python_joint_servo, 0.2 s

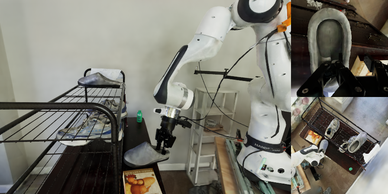R joints 13 15 -5 -149 75 157 -107, 411 83 69, 10 39 -92, -71 67 21, 49. Camera 288 682 510, 33 -90 -27, -93 -36 5
arm.servo_j([0.227, 0.254, -0.081, -2.596, 1.309, 2.747, -1.866])
arm.gripper.move(0.049)

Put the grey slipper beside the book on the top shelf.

arm.servo_j([0.228, 0.337, -0.068, -2.535, 1.355, 2.763, -1.903])
